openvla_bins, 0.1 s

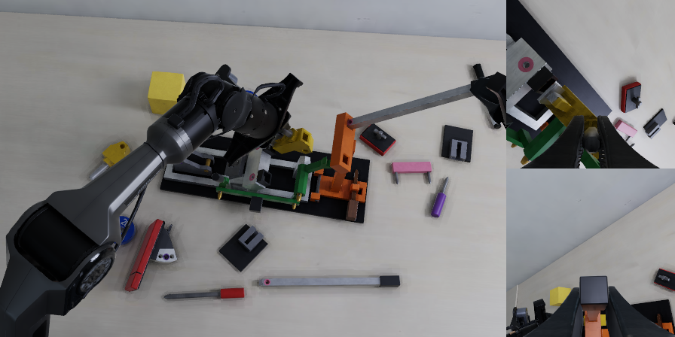R 297 -97 702, -38 -50 78, 70 41 59, 17. L 41 -68 901, 42 9 90, 61 -76 -21, 11. Camera 951, 0 -41 -91

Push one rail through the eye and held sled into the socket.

126 129 130 128 128 128 0 128 128 128 128 128 128 0
